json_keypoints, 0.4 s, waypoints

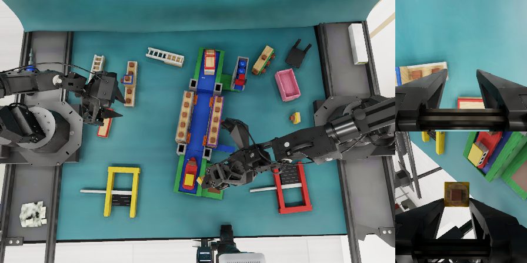R -164 -24 150, -29 69 -66, 10 -66 -74, 30. L 67 239 73, -7 -49 -87, -99 17 -1, 38. Camera -164 7 800, 21 0 -98, -2 -100 0
{"right": {"points": [-128.9, -107.7, 228.7, -166.6, -7.7, 168.5, -161.5, -41.0, 131.0]}, "left": {"points": [75.8, 298.2, 177.4, 38.7, 243.8, 73.1, 95.4, 234.2, 73.7]}}

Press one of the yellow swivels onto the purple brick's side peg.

{"right": {"points": [-91.0, -173.0, 212.0, -102.2, -68.2, 152.1, -122.5, -88.5, 130.9]}, "left": {"points": [75.9, 298.1, 177.4, 39.0, 243.5, 73.1, 95.1, 234.0, 73.8]}}
